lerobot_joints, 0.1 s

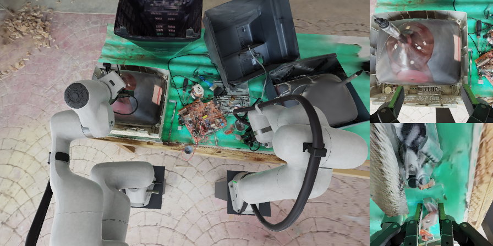R joints 19 3 -23 -168 64 156 38, 277 -303 21, 0 36 -93, -98 21 7, 30. L joints 5 -63 5 -160 1 127 10, 350 358 411, 49 2 -87, 0 -100 -2, 91. Camera -30 52 1172, 32 1 -95, 6 -100 1
{"right_j1.pos": 18.5, "right_j2.pos": 2.7, "right_j3.pos": -22.8, "right_j4.pos": -167.7, "right_j5.pos": 64.4, "right_j6.pos": 155.7, "right_j7.pos": 38.0, "right_grip.pos": 33, "left_j1.pos": 5.4, "left_j2.pos": -63.0, "left_j3.pos": 5.1, "left_j4.pos": -160.5, "left_j5.pos": 1.4, "left_j6.pos": 126.9, "left_j7.pos": 10.3, "left_grip.pos": 100}

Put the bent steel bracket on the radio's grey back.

{"right_j1.pos": 17.7, "right_j2.pos": -2.9, "right_j3.pos": -24.7, "right_j4.pos": -170.1, "right_j5.pos": 54.0, "right_j6.pos": 155.8, "right_j7.pos": 46.4, "right_grip.pos": 0, "left_j1.pos": 5.4, "left_j2.pos": -63.0, "left_j3.pos": 5.1, "left_j4.pos": -160.5, "left_j5.pos": 1.4, "left_j6.pos": 126.9, "left_j7.pos": 10.3, "left_grip.pos": 100}
